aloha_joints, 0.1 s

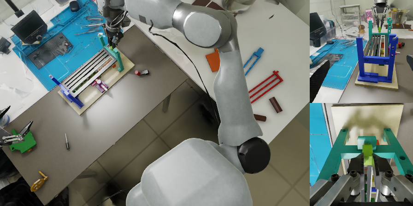R joints -124 -76 68 55 -116 7 72, 617 -90 135, -6 25 -97, -98 -20 0, 14. L joints 125 17 -65 -73 -99 -23 71, 526 329 212, 41 -89 -17, -91 -42 0, 100. Camera 98 34 1074, 22 -14 -96, -55 -84 0
[2.182, 0.292, -1.138, -1.276, -1.733, -0.407, 1.240, 0.99, -2.167, -1.333, 1.189, 0.954, -2.022, 0.118, 1.252, 0.14]

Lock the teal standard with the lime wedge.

[2.182, 0.292, -1.138, -1.276, -1.733, -0.407, 1.240, 1.00, -2.178, -1.331, 1.191, 0.954, -2.020, 0.116, 1.243, 0.00]
